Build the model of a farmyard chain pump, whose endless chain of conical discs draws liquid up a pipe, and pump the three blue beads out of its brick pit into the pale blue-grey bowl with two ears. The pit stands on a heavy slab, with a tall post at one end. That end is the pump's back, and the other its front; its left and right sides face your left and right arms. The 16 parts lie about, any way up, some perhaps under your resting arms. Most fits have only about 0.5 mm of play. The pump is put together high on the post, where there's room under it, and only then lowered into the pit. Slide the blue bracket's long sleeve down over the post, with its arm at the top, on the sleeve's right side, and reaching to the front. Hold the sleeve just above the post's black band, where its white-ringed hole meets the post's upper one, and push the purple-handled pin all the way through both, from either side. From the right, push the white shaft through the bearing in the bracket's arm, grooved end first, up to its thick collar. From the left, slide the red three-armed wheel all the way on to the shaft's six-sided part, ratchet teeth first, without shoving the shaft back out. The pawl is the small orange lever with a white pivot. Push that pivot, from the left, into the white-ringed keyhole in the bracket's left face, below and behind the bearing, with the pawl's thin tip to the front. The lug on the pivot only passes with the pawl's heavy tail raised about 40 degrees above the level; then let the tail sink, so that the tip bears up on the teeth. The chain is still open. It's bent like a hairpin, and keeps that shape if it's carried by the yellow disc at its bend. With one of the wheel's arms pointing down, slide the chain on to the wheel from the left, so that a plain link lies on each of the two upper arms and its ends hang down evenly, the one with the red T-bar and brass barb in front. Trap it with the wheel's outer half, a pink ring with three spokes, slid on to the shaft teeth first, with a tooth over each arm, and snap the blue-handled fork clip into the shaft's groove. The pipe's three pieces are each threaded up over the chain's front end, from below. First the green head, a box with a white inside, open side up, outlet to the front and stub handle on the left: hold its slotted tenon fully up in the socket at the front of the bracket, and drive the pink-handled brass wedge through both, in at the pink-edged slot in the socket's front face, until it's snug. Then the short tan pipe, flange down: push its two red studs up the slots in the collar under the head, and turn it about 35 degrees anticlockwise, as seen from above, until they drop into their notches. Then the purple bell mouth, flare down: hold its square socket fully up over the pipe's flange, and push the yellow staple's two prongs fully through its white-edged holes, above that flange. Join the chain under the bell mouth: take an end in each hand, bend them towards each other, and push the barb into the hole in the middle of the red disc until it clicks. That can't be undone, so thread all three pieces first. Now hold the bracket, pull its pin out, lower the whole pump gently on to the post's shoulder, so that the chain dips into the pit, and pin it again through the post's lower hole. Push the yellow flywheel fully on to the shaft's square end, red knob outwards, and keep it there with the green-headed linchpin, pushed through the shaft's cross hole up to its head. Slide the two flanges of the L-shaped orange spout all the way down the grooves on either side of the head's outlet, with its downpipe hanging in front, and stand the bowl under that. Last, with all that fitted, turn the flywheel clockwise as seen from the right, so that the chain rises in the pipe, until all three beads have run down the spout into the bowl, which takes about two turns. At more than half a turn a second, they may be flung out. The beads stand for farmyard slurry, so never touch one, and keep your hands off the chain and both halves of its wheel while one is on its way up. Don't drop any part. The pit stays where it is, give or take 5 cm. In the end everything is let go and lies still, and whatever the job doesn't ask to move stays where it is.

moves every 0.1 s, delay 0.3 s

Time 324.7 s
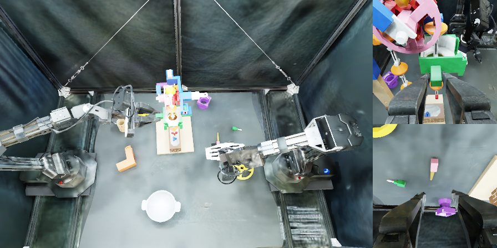C565 R539741339505586550401508495035 L478683341596527508508500400015

R504512503498504501500
R505510502498503501500
R505509501498503501500
R504509501498503501500
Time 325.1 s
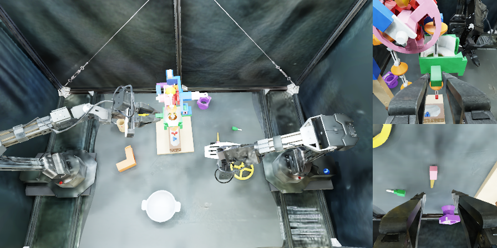C565 R539746340505589546400506500035 L478683341596527508508500400015

R504508502498503501500
R504506501
R504503500
R503502498
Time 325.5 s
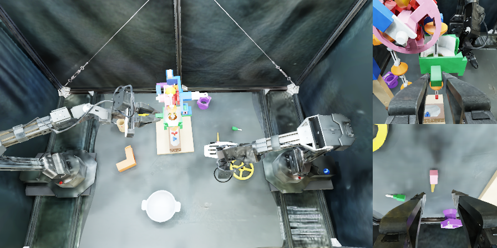C565 R539750342506590544400505502035 L478683341596527508508500400015

R503501498
R504501499
R504500499
R504500498
